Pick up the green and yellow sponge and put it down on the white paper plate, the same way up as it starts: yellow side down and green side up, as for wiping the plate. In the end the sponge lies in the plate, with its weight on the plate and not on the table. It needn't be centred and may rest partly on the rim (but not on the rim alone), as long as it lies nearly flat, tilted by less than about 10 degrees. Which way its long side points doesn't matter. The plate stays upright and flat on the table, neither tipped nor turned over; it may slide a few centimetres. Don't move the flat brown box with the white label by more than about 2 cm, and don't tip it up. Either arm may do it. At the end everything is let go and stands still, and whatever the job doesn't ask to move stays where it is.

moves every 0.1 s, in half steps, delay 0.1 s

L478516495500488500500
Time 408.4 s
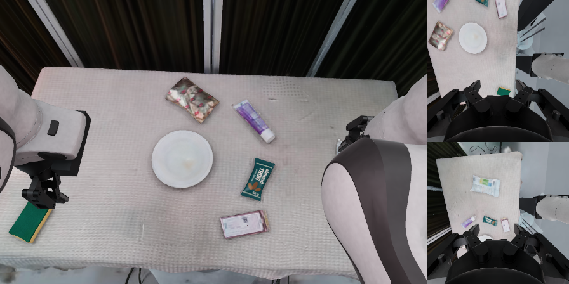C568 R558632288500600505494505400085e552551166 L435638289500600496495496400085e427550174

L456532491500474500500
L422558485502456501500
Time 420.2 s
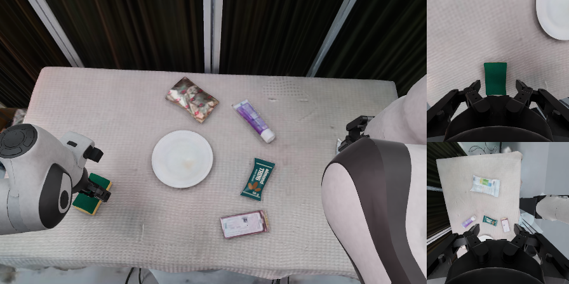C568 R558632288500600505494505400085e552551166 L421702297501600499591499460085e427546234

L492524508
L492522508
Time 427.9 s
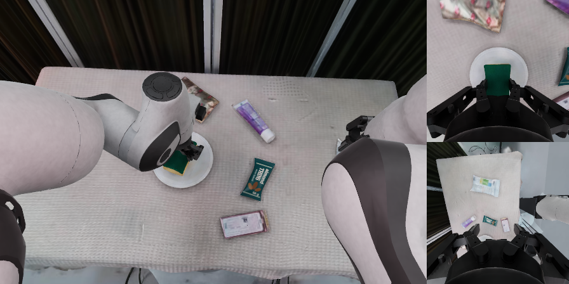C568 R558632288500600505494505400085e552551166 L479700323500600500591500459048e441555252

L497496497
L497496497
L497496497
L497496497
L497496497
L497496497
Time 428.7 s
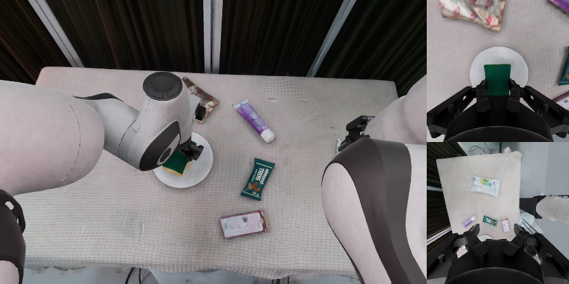C568 R558632288500600505494505400085e552551166 L479700323500600500591500459048e441555252

L501508498
L503514499
L505520498
L505524498
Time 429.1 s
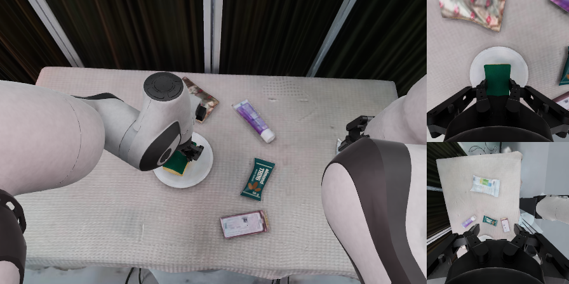C568 R558632288500600505494505400085e552551166 L479700323499600500591500459048e441555252

L507528499
L507526503
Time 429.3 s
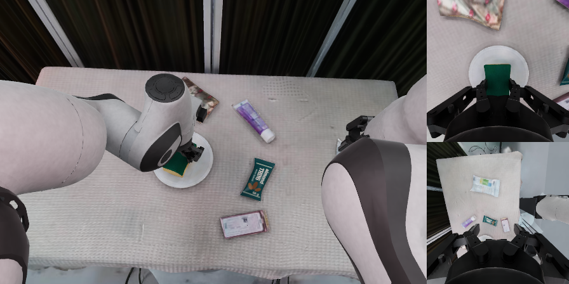C568 R558632288500600505494505400085e552551166 L479701322499600499591501459048e441555252

L507526505
L506526507
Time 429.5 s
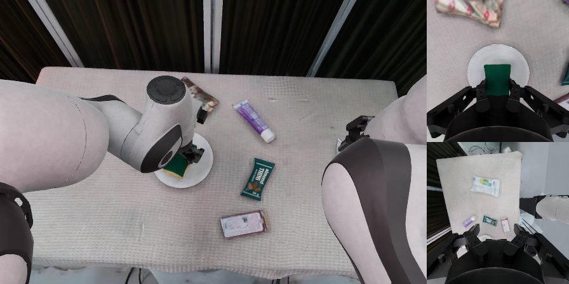C568 R558632288500600505494505400085e552551166 L479702322499600499591501459048e441556253

L506528507
L506530507
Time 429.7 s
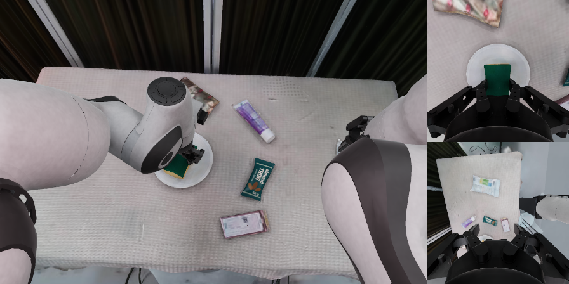C568 R558632288500600505494505400085e552551166 L479704322499600499591501459048e442557254

L506530507
L506532507
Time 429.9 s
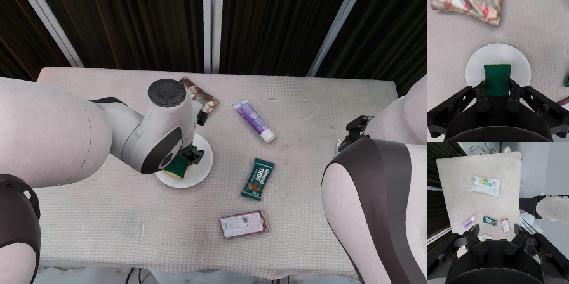C568 R558632288500600505494505400085e552551166 L479705322499600499591501459048e442557255

L506530507
L500500500500500500490
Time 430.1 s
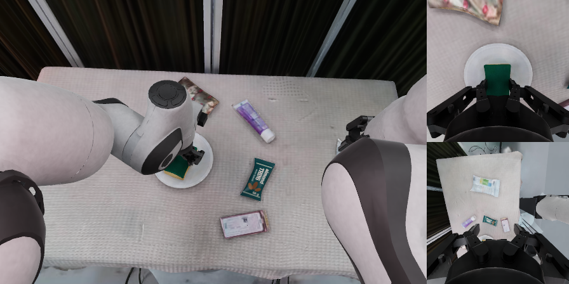C568 R558632288500600505494505400085e552551166 L479706322499600499591501459048e442558256

L500500500
hold
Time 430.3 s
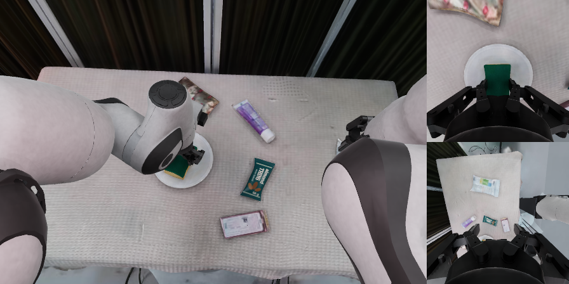C568 R558632288500600505494505400085e552551166 L479706322498600499591501459048e442558256

hold
L501500498500500500537
L501500498500500500537
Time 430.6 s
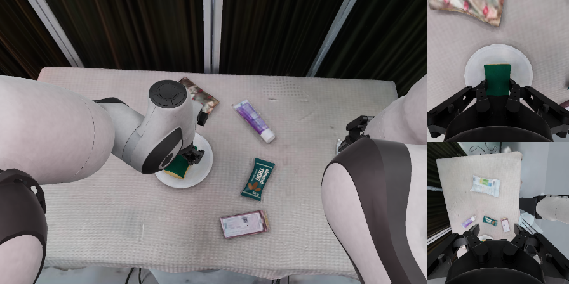C568 R558632288500600505494505400085e552551166 L479706322498600499591501459048e442558256

L501498498500500500537
L501498498500500500530
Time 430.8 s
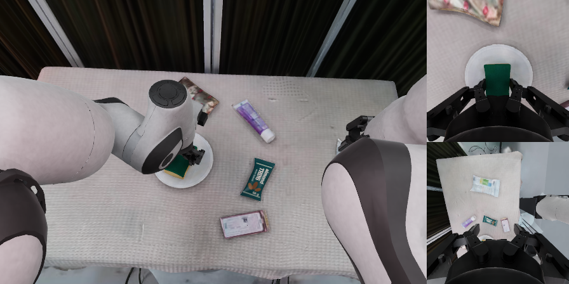C568 R558632288500600505494505400085e552551166 L479706322498600499591501459068e442558256

L499482497500500500517
L498464499
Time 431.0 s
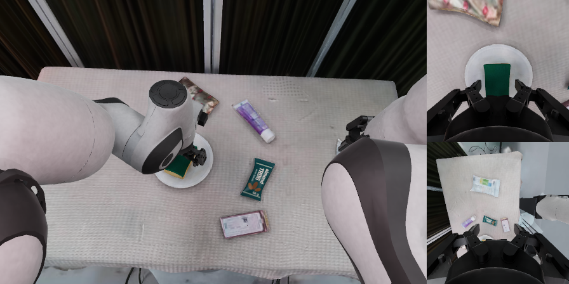C568 R558632288500600505494505400085e552551166 L479706322498600499591501459085e442558256

L498424499
L499388497
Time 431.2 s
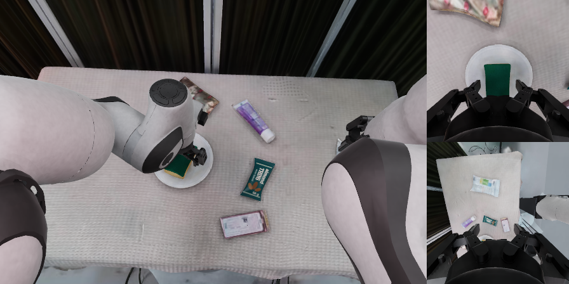C568 R558632288500600505494505400085e552551166 L479704323498600499591502459085e442557254

L500366494
L500360489
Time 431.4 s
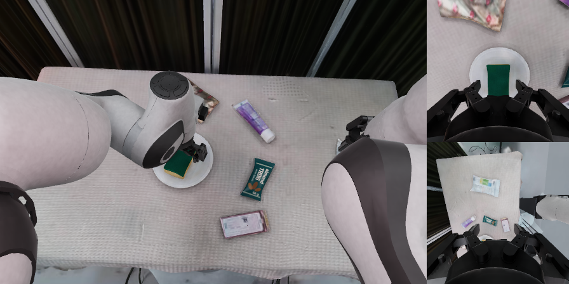C568 R558632288500600505494505400085e552551166 L480696324497600499592502460085e441554250

L495396485
L493438484
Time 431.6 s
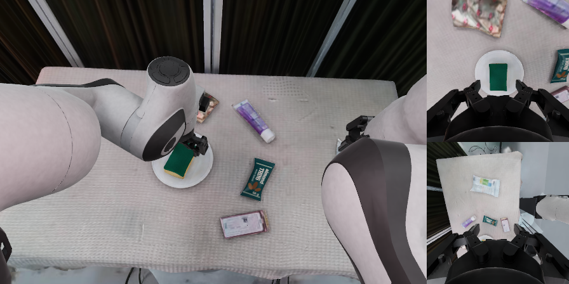C568 R558632288500600505494505400085e552551166 L480686325496600500591503460085e441551244

L494476482
L495500481498502495500
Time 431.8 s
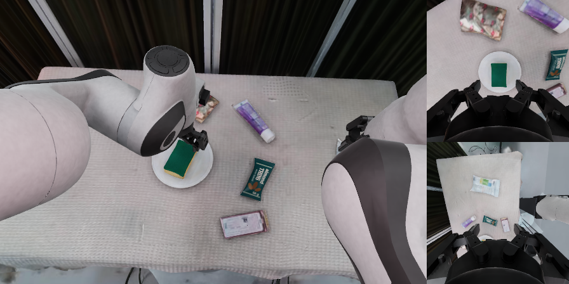C568 R558632288500600505494505400085e552551166 L480683325496600501591504460085e440549241

L496506479496502494500
L497504481496502494500
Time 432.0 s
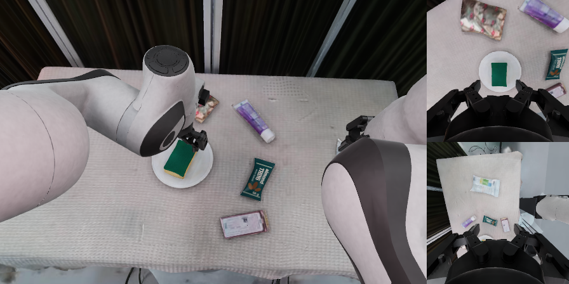C568 R558632288500600505494505400085e552551166 L479683324496600500591504460085e440549240

L499500487498502495500
L499500487499502493500
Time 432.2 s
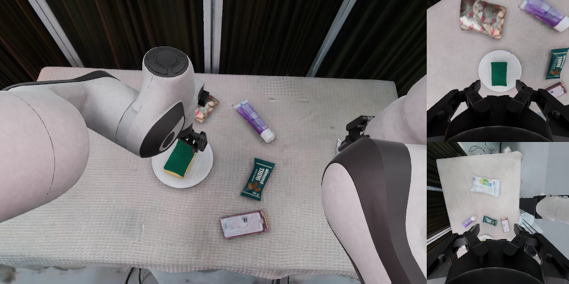C568 R558632288500600505494505400085e552551166 L479683324496600500591504460085e440549240

L499500487499502493500
L499500487499502493500
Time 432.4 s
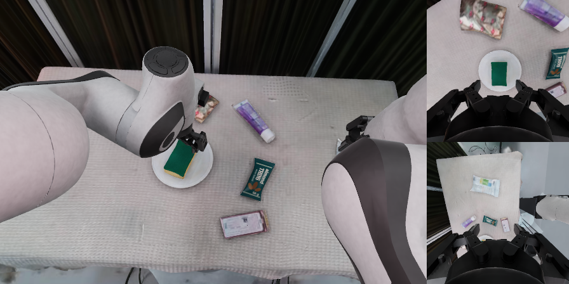C568 R558632288500600505494505400085e552551166 L479683324496600500591503460085e440549241

L499500487498502495500
L501500487
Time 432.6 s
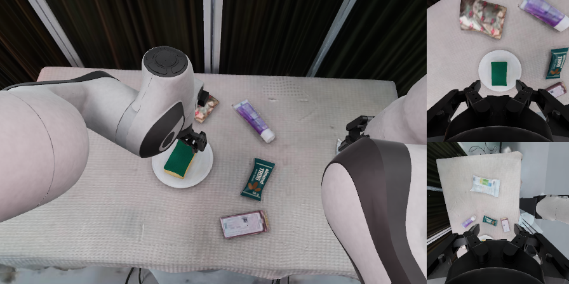C568 R558632288500600505494505400085e552551166 L479684324497600499591503459085e440549241

L500498489
L499498491
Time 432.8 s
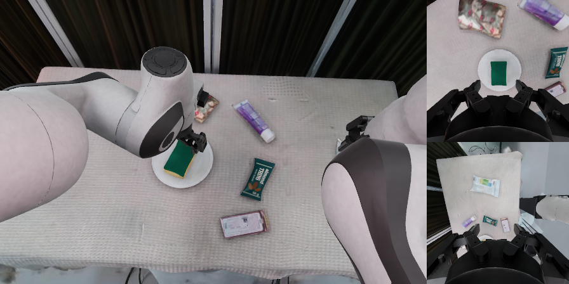C568 R558632288500600505494505400085e552551166 L479684323497600499591503459085e440549241

L499498491
L499498491
L499498491
L499498491
